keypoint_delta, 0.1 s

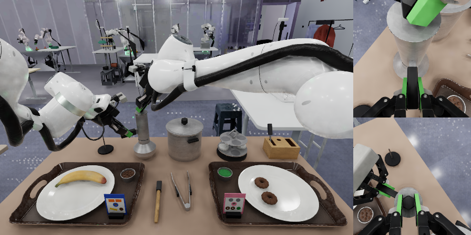R -156 311 748, -55 77 32, 51 0 86, 23. L -217 414 714, 55 77 33, 51 0 -86, 19. Camera 555, -1 43 90, 100 2 0

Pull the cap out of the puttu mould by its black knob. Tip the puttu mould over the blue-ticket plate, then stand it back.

R508475491511497523488497484 L499504500490501516510501483
